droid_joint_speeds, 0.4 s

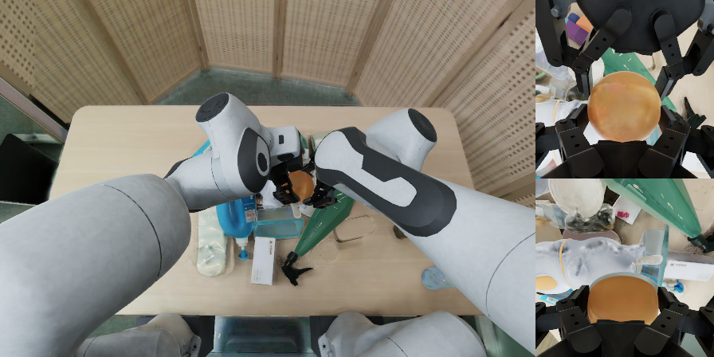R joints 27 -19 -21 -157 34 138 26, 374 -124 199, -1 48 -88, -100 -1 0, 75. L joints 10 -4 -45 -141 -50 138 46, 376 -92 207, -10 -48 -87, -99 -1 13, 74. Camera 118 -26 905, 37 0 -93, -1 -100 0

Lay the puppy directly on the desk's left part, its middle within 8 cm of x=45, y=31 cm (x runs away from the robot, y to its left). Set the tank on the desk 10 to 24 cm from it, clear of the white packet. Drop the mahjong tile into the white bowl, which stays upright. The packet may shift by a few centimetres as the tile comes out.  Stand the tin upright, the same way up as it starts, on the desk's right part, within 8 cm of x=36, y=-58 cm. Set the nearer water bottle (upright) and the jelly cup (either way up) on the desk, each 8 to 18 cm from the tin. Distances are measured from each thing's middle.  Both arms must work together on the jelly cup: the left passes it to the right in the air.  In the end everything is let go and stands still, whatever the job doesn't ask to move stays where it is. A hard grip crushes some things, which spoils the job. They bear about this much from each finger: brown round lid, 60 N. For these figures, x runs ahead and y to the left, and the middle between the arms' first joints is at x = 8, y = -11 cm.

[-0.01, -0.02, -0.01, -0.01, -0.01, 0.01, -0.02, 0.59, 0.01, -0.03, 0.01, 0.00, 0.00, -0.04, 0.00, 0.00]
